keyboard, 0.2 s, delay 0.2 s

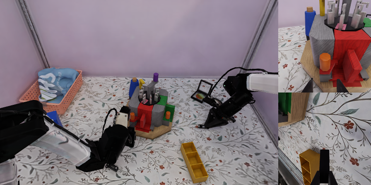R 283 601 491, -60 79 -11, 77 61 17, 13. L -44 581 480, 29 27 92, 95 0 -30, 36. Camera 679, 0 65 76, 100 0 0

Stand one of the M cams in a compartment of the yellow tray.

R> a18 r10 s18 k8 e7 l7 x13
